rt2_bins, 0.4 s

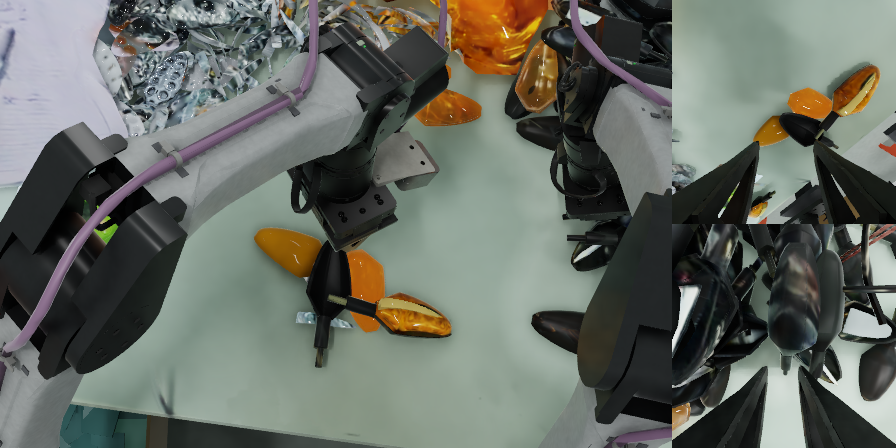R 382 -323 64, 5 -41 -91, -100 -8 -2, 30. L 297 -34 92, -10 -6 -99, -80 -59 12, 56. Camera 4 -3 839, 36 -4 -93, 13 -99 9

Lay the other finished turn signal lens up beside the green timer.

0 128 128 128 128 128 128 169 105 98 128 123 139 78 95
